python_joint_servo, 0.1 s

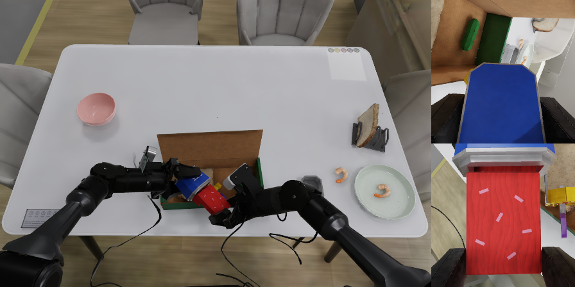R joints 31 78 -51 47 46 -38, 217 -33 165, 10 68 -73, 67 -59 -45, 56. L joints -12 91 -50 -79 55 19, 296 52 172, 20 -85 -48, 23 -44 87, 53. Camera -3 -5 896, 49 -1 -87, -1 -100 1
right.servo_j([0.543, 1.356, -0.885, 0.823, 0.805, -0.664])
right.gripper.move(0.056)
left.servo_j([-0.206, 1.585, -0.873, -1.383, 0.956, 0.332])
left.gripper.move(0.053)

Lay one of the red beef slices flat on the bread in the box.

right.servo_j([0.527, 1.333, -0.862, 0.814, 0.838, -0.664])
right.gripper.move(0.049)
left.servo_j([-0.210, 1.584, -0.871, -1.384, 0.963, 0.332])
left.gripper.move(0.046)
